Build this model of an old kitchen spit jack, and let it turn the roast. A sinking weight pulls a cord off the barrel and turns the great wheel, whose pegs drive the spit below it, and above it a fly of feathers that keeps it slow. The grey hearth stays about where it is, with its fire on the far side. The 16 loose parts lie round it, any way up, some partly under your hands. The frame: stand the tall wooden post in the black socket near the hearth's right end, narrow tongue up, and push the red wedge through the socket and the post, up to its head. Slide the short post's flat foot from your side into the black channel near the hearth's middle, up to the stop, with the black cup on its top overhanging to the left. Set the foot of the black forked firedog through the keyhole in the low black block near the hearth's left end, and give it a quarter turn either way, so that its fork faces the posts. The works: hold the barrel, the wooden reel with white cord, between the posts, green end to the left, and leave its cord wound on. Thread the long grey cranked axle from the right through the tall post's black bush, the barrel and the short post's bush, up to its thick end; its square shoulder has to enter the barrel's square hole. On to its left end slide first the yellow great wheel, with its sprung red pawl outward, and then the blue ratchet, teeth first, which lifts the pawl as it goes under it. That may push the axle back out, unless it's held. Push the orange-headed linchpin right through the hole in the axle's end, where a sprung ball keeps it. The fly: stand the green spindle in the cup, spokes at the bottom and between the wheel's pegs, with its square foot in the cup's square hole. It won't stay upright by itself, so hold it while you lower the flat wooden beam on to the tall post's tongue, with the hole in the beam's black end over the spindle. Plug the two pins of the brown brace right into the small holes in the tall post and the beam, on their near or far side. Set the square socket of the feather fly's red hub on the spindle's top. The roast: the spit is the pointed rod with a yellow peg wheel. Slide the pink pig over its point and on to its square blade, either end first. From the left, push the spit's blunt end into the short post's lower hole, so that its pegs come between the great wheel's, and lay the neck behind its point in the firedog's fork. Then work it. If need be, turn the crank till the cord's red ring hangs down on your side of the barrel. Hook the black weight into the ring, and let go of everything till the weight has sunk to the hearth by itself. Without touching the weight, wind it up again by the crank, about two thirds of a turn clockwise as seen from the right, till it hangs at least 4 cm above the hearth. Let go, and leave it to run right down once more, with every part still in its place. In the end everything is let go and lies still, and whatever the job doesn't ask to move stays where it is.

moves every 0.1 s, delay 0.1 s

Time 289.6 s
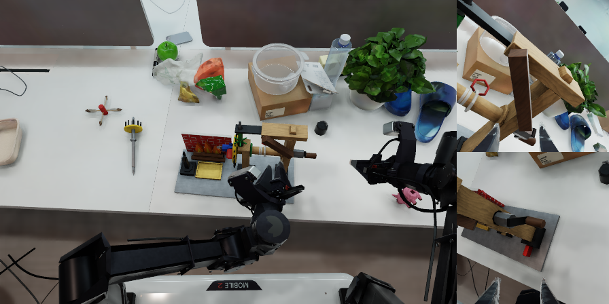C561 R564653325447564556584550521029 L516654328521511597571430493029

L476505516498496506500
L479506514498498506500
L474507517497497507500
L467507521497495508500
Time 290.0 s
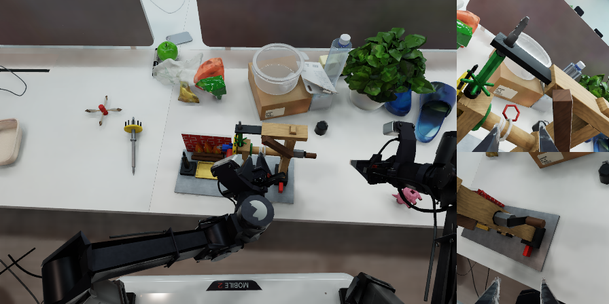C561 R564653325447564556584550521029 L506655334514514598576435499029

L477506514498497506500
L478507513497497506500
L474508517496496507500
L467509521496495508500
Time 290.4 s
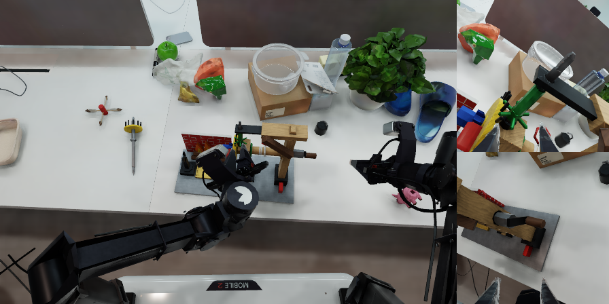C561 R564653325447564556584550521029 L496657340507518598580440505029

L477508514497497506500
L479508513497497506500
L474509516496497506500
L466511521496495507500
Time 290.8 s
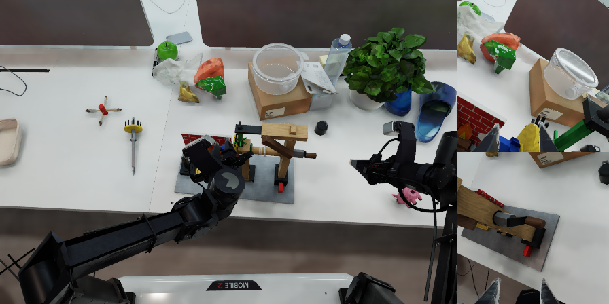C561 R564653325447564556584550521029 L486659346501522597584447512029

L477508514497497505500
L479508513496498505505
L474509516495497505505
L467511520495495506500
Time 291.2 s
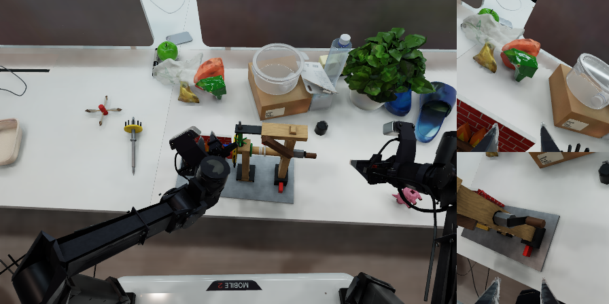C561 R564653325447564556584550521029 L476662353494527596586453518031

L478508513496497505500
L479509513496497504500
L474510516495497505500
L467511521494495506500
